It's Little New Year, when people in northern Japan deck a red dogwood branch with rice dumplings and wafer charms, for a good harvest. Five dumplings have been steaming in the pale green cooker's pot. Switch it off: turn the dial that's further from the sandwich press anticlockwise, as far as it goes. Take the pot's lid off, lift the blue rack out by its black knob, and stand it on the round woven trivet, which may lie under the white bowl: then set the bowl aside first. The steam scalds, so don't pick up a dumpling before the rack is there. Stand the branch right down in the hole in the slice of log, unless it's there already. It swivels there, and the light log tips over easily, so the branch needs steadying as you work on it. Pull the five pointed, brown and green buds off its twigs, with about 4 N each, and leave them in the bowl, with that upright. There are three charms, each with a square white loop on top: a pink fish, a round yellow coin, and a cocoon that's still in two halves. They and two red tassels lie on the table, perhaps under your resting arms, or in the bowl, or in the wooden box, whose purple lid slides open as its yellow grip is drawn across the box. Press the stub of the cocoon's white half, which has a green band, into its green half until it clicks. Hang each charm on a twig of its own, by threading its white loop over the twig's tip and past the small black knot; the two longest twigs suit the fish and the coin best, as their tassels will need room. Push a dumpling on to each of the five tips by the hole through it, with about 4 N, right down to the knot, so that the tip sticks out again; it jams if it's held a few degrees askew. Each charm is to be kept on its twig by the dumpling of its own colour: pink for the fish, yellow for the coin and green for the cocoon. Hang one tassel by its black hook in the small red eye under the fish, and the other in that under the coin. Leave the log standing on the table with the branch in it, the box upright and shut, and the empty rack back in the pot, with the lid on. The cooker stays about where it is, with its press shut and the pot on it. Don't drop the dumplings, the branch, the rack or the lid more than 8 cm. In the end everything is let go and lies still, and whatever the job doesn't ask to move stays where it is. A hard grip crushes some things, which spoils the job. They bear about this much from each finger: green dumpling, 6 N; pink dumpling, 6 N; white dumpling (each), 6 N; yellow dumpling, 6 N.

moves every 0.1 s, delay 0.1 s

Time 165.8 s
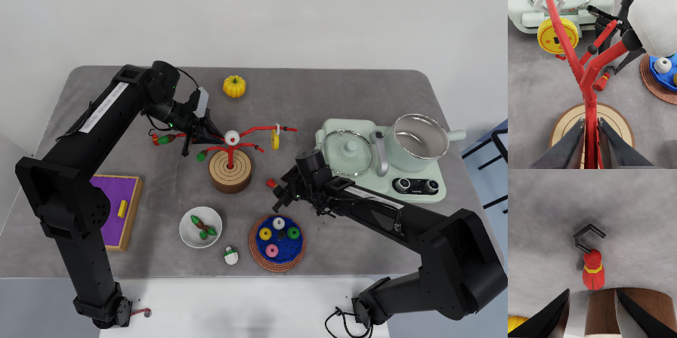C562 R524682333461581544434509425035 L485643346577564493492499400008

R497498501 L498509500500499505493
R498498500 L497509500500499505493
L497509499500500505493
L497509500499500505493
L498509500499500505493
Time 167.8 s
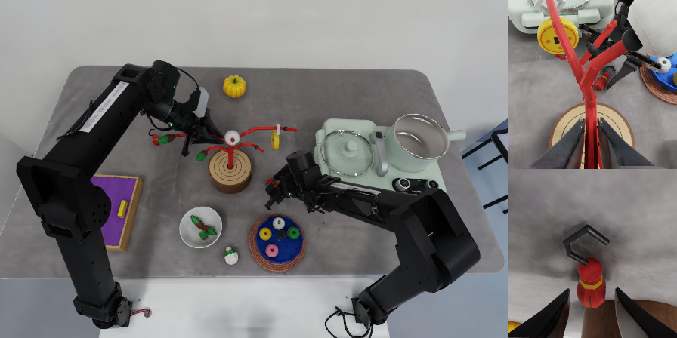C562 R519688338459580544436509424035 L485643346577564493492499400008

R498505503 L497510500500499505493
R499502502 L497509499499500505493
R500501502 L498509500499500505493
L498509500499500505493
L497509500500499505493
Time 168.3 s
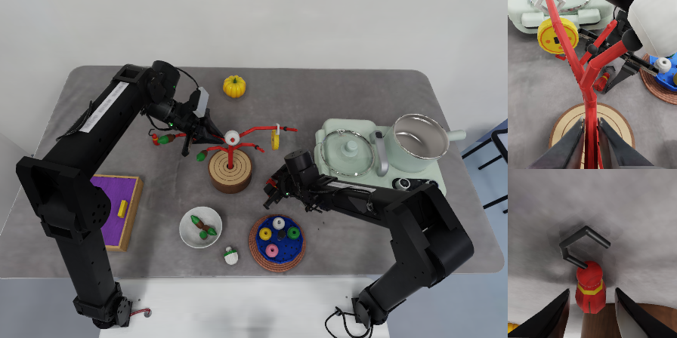C562 R518689339458580544436508424035 L485643346577564493492499400008

L497509499500499505493
L497509500500500505493
L498509500500500505493
L498509500499500505493
L498509500499499505493
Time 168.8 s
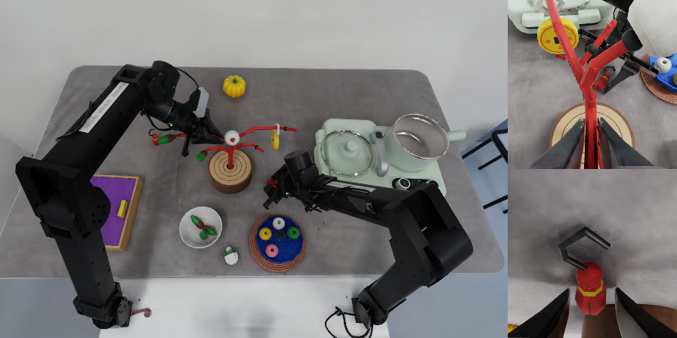C562 R518690339458580544436508424035 L485643346577564493492499400008

R500500500500500500492 L497509500499499505493
R500500500500500500492 L497509500500500505493
R500500500500500500484 L498509500500500505493
R500500500500500500484 L498509500500499505493
R500500500500500500486 L497509500500499505493
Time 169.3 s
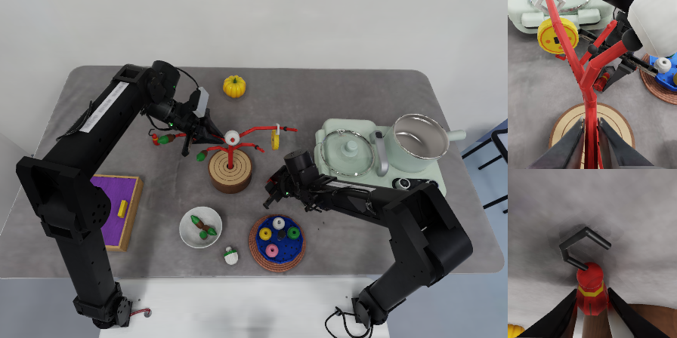C562 R518690339458580544435508424023 L485643346577564493492499400008

R500500500500500500492 L497509499499500505493
R500500500500500500492 L498509500499500505493
R500500500500500500492 L498509500499500505493
L497509500500499505493
L497509499500499505493
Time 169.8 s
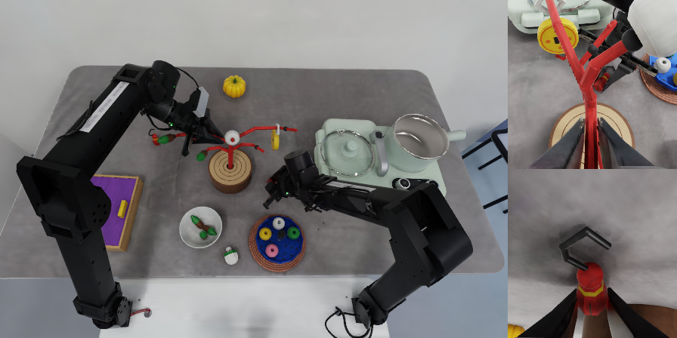C562 R518690339458580544435508424022 L485643346577564493492499400008

L497509500500499505493
L498509500500500505493
L498509500500500505493
L497509500499500505493
L498509500499500505493
L498509500500499505493
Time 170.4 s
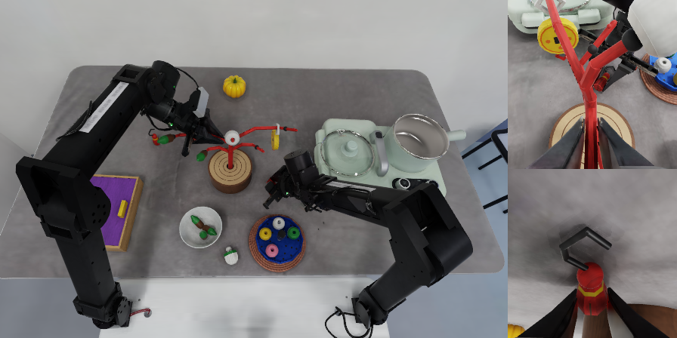C562 R518690339458580544435508424022 L485643346577564493492499400008

L497509499500499505493
L497509500500500505493
L498509500499500505493
L498509500499500505493
L497509500500499505493
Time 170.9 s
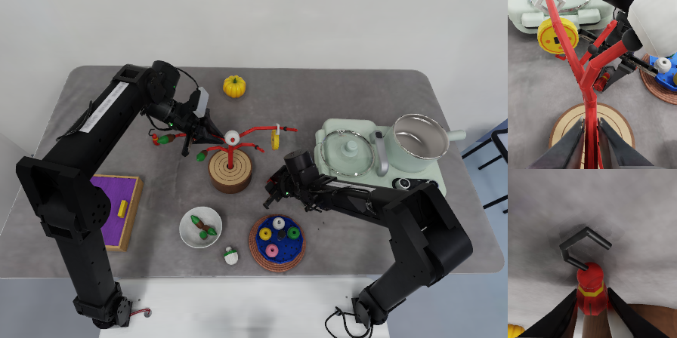C562 R518690339458580544435508424022 L485643346577564493492499400008

L497509500500499505493
L498509500500500505493
L498509500500500505493
L497509500499500505493
R505487493 L497509500499499505493
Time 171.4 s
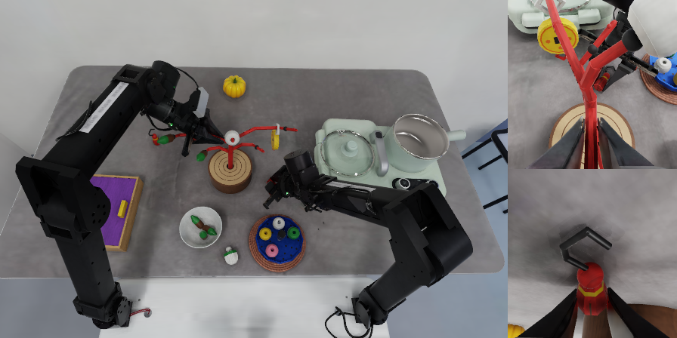C562 R518690339458580544435508424022 L485643346577564493492499400008

R511475485 L497509500499499505493
R507475486505495496490 L498509500500499505493
R502483490508491491490 L498509500500499505493
R497489492511488488490 L497509500500500505493
R495489493513487487490 L497509500499500505493
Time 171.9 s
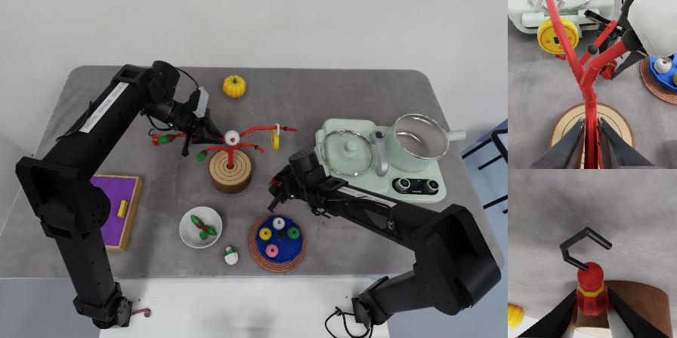C562 R519681335460579547441517421022 L485643346577564493492499400008

R495489495513487486490 L498509500499500505493
R495489496514487486490 L497509500500499505493
R496489497514487486490 L497509500500499505493
R496489497514487486490 L497509500500499505493
R496489498514487485490 L498509500500500505493
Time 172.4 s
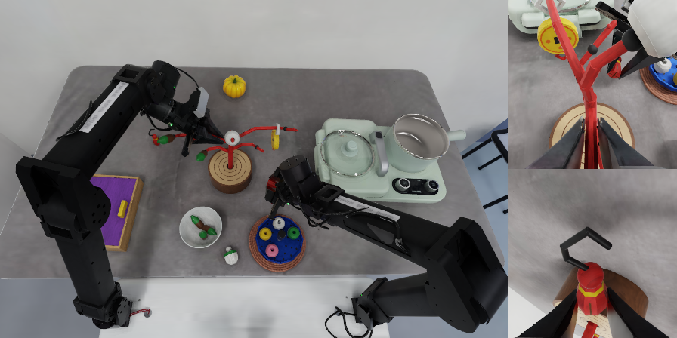C562 R517676332465576555464543417022 L485643346577564493492499400008

R496489498514487485490 L498509499499500505493
R497490498513488485490 L498509500500500505493
R497490499513488484490 L498509500499499505493
R497491500513488484490 L497509500500499505493
R497491501514488484490 L497509500500500505493
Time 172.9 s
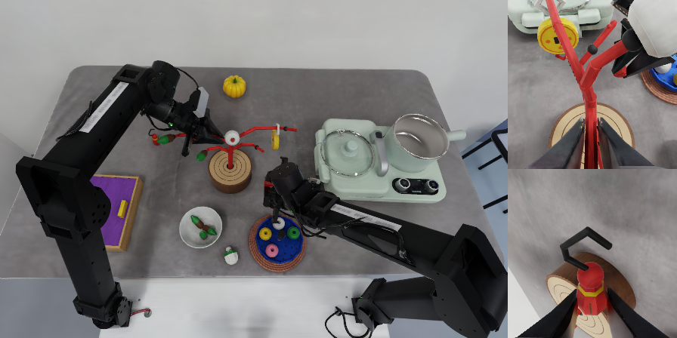C562 R515673331470572562492563423022 L485643346577564493492499400008

R497490501514488484490 L497509500499500505493
R498491501514489483490 L498509500499500505493
R498492502513489483490 L498509500500499505493
R499493503513490483490 L497509500500499505493
R499494503513490482490 L497510499500499505493
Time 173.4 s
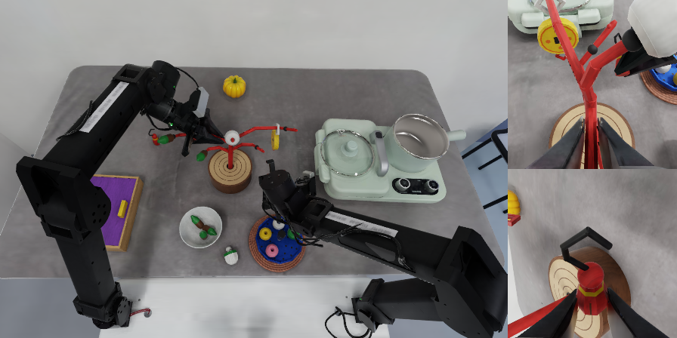C562 R513670331475566571521575438022 L485643346577564493492499400008

R499495503512490481490 L497510500499500505493
R499496504512490481490 L498509500499500505493
R499496504512490481490 L497509500499500505493
R498495505512491481490 L497509500500499505493
R498495505512491481490 L498509499500499505493
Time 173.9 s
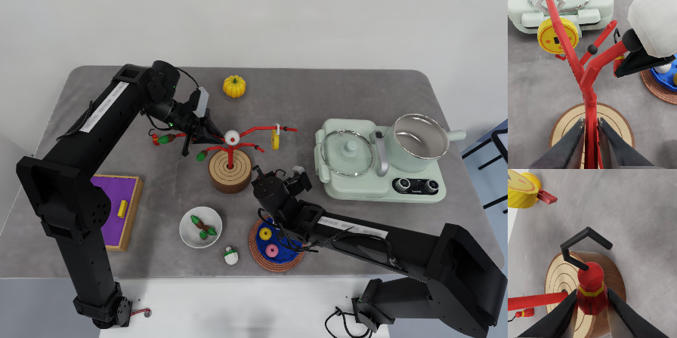C562 R512668332480559578550575456022 L485643346577564493492499400008

R498496506512492481490 L498509500500499505493
R498496506512492481490 L498509500500500505493
R499497506511492480490 L497509500499500505493
R499496507511493479490 L498509500499500505493
R499497508511493479490 L497509500500500505493
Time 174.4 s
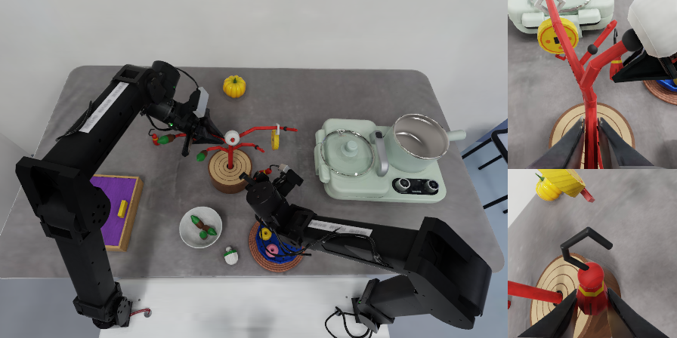C562 R511668335485551585574562476022 L485643346577564493492499400008

R498497508511494479490 L497509500500499505493
R498497509510494480490 L497509500500499505493
R498498509510494479490 L497509500499499505493
R498498511510495479490 L497509500499500505493
R498498512510495479490 L498509500500500505493
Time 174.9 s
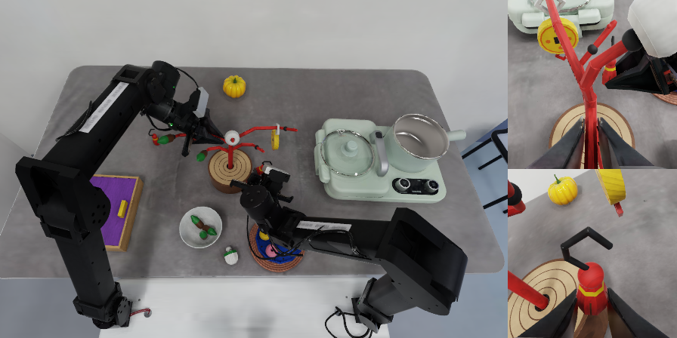C562 R510668338490543590591541490022 L485643346577564493492499400008

R498499513509496479490 L498509500500500505493
R498500513508496480490 L497509500500499505493
R500499510506498486490 L497509500500499505493
R501499509504499490490 L498509500499500505493
R500499509504499492490 L497509500499500505493
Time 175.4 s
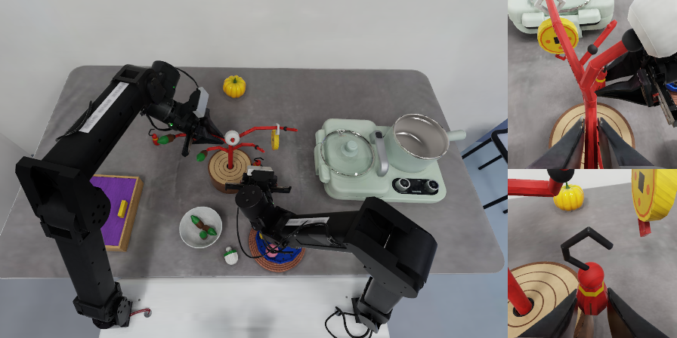C562 R509669343495535594599512501022 L485643346577564493492499400008

R500500509503499492490 L497509500500500505493
R500500508503499492490 L498509499500499505493
R501500508504500492490 L498509500500499505493
R501501507503500493490 L498509500500499505493
R501499504502500496490 L497509500500500505493
